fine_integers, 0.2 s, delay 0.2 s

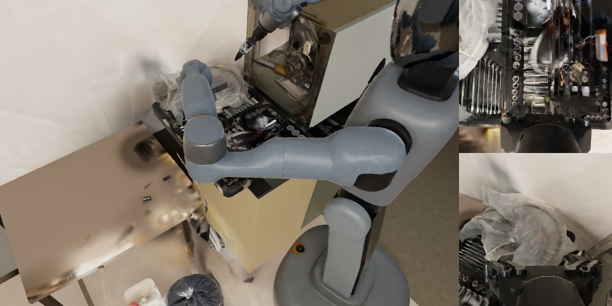R 656 -213 224, 54 9 -84, 14 -99 -1, 103. L 544 113 81, 0 -17 -99, -96 28 -5, 35. Camera -38 734 941, 42 -52 -75, -78 -62 -1
65638,-21313,22402,-29515,-2067,-8781,10320,54411,11270,8120,18111,-24337,2091,3493

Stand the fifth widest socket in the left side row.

65638,-21313,22402,-29515,-2067,-8781,10320,58143,16466,5732,19131,-25508,541,3462
